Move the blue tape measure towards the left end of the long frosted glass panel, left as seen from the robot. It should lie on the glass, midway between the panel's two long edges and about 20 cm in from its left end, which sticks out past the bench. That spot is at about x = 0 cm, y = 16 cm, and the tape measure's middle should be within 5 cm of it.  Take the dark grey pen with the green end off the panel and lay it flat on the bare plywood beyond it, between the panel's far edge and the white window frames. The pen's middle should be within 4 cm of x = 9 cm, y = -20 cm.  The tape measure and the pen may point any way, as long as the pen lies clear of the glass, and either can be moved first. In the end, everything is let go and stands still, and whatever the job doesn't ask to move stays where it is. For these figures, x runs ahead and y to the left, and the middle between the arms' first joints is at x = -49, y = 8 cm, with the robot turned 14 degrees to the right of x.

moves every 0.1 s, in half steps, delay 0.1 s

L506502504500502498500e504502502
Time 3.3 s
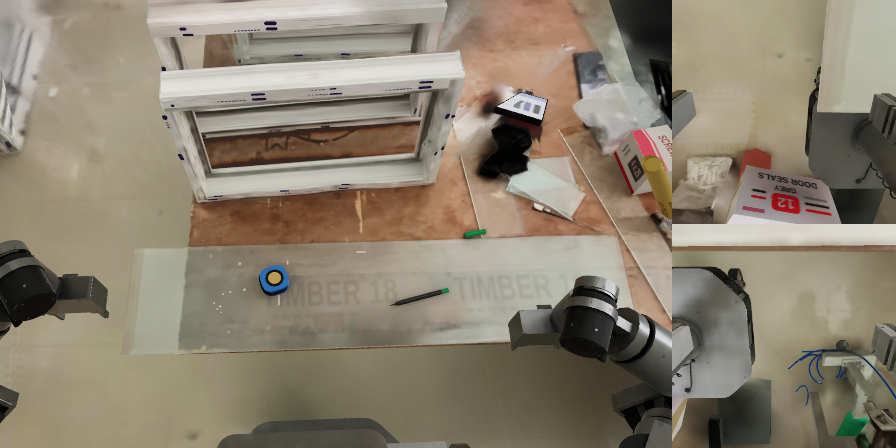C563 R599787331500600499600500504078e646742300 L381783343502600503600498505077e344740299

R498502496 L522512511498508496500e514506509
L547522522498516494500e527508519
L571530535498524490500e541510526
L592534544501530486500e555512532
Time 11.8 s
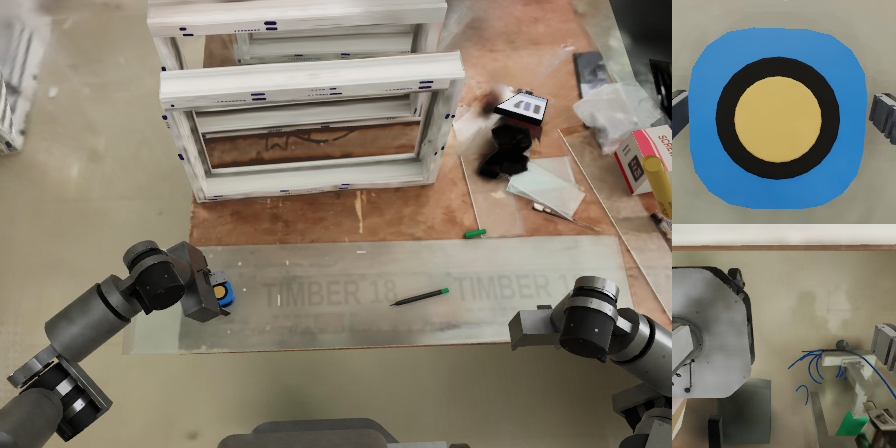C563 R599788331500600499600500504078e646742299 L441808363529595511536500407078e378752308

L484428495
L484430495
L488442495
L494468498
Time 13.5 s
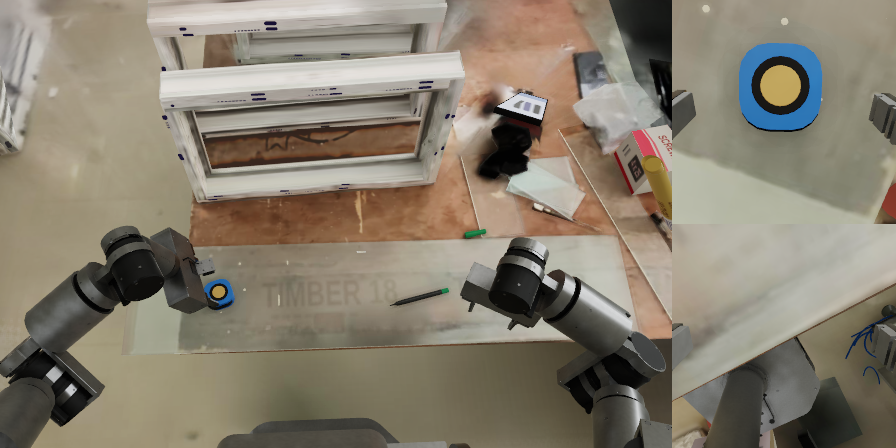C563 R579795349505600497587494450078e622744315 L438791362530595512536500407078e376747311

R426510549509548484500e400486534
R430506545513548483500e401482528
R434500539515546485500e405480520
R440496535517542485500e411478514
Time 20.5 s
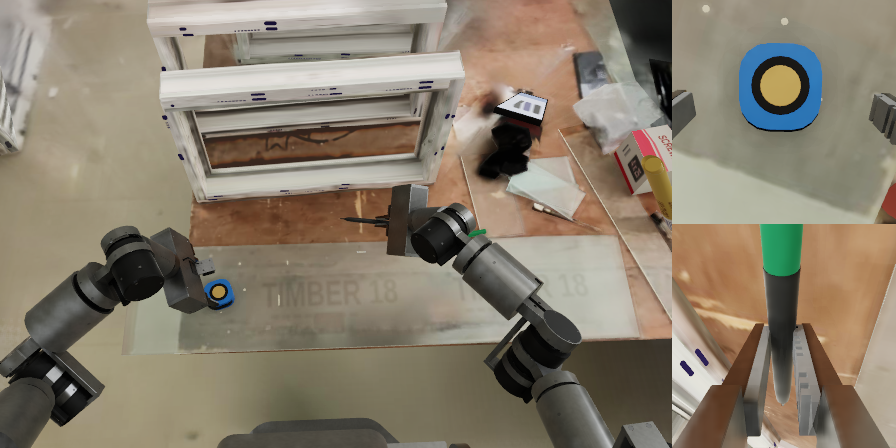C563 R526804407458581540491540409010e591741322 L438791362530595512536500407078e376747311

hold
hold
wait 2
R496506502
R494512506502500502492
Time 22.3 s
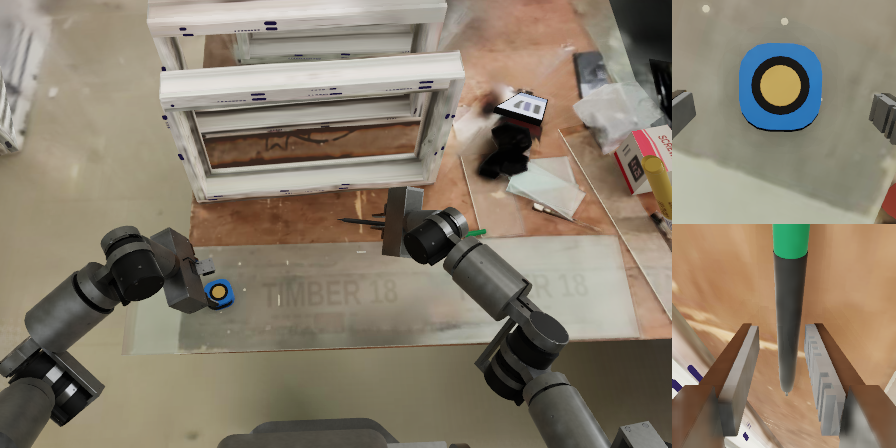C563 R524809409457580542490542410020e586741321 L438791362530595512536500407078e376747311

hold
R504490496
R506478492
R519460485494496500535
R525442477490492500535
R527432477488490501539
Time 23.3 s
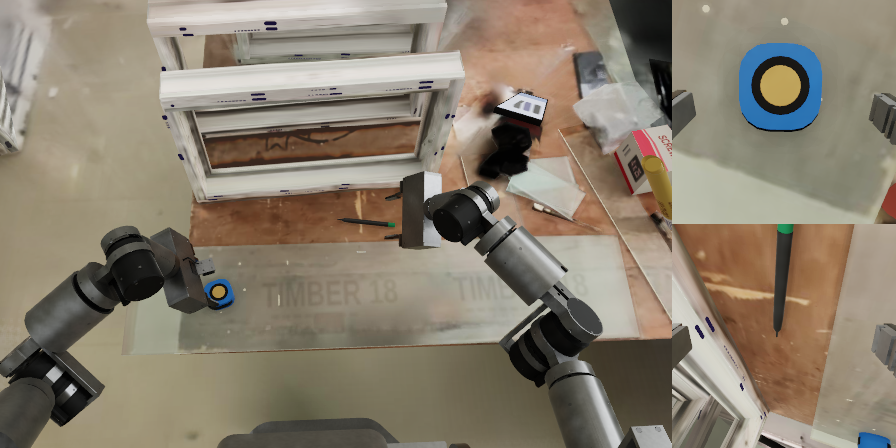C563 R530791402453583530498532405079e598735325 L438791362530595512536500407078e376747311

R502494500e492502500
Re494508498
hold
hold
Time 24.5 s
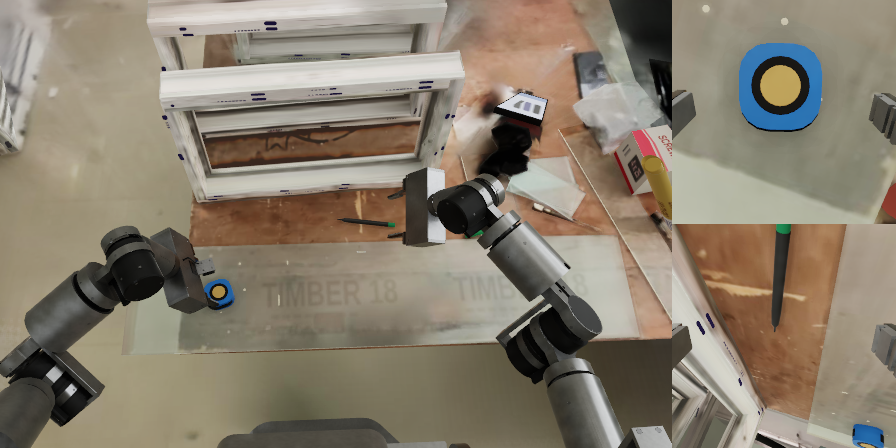C563 R532789401453584527499530405079e597734326 L438791362530595512536500407078e376747311

hold
hold
hold
hold
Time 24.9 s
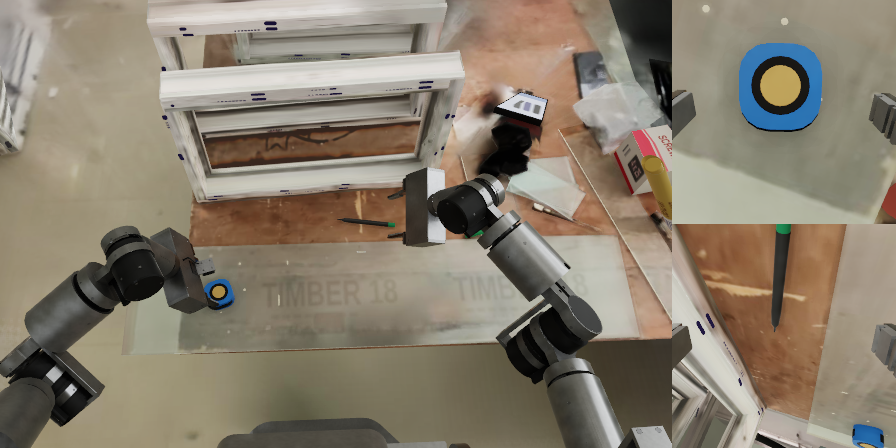C563 R532789401453584527499530405079e597734326 L438791362530595512536500407078e376747311

done
